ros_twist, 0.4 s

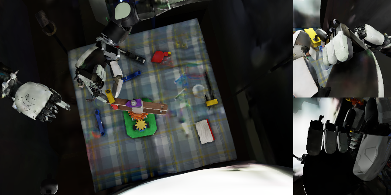R 429 -269 114, -17 75 -64, -74 -53 -42, 27, tips 39 102 72, 40 49 77, 22 77 8, 37 76 -6, 51 75 -20. L 462 -111 204, 85 18 -49, 20 -98 0, 14, tips 45 -88 66, 42 -46 68, 27 -70 9, 41 -69 -5, 55 -66 -17. Camera 666 -52 1104, -19 5 -98, 23 97 0

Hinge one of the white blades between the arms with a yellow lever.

right_twist: {linear: {x: 0.008, y: -0.040, z: -0.032}, angular: {x: -0.52, y: -0.40, z: 0.21}}
right_gripper: {position: 0.034}
right_thumb: {thumb_x: 0.000, thumb_y: 0.000, thumb_z: 0.000}
right_index: {index_x: 0.000, index_y: 0.000, index_z: 0.000}
right_middle: {middle_x: 0.000, middle_y: 0.000, middle_z: 0.000}
right_ring: {ring_x: 0.000, ring_y: 0.000, ring_z: 0.000}
right_little: {little_x: 0.000, little_y: 0.000, little_z: 0.000}
left_twist: {linear: {x: 0.000, y: 0.000, z: 0.000}, angular: {x: 0.00, y: 0.00, z: 0.00}}
left_gripper: {position: 0.000}
left_thumb: {thumb_x: 0.000, thumb_y: 0.000, thumb_z: 0.000}
left_index: {index_x: 0.000, index_y: 0.000, index_z: 0.000}
left_middle: {middle_x: 0.000, middle_y: 0.000, middle_z: 0.000}
left_ring: {ring_x: 0.000, ring_y: 0.000, ring_z: 0.000}
left_little: {little_x: 0.000, little_y: 0.000, little_z: 0.000}
